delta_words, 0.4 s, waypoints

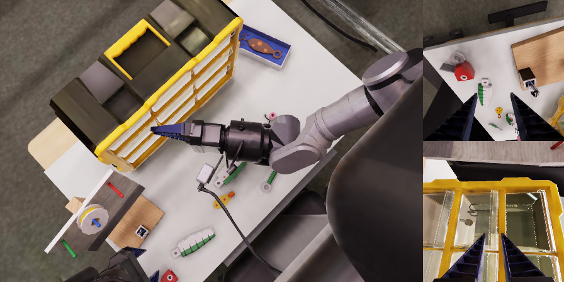R -122 818 183, -100 7 5, -7 -100 0, 27. L -146 929 -108, 20 96 19, -56 -4 83, 55. Camera 1016, 0 98 19, 100 0 0

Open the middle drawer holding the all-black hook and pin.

R left 7 down 1 tipaway 0 open 1 L right 0 open 1
